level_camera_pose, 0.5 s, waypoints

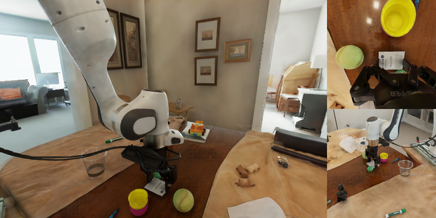R -25 418 477, 2 100 0, -83 1 55, 76. Camera 435, 0 27 96, 100 1 0
R494604369502600500417501555076

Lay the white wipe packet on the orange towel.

R478593380500600500417500555037
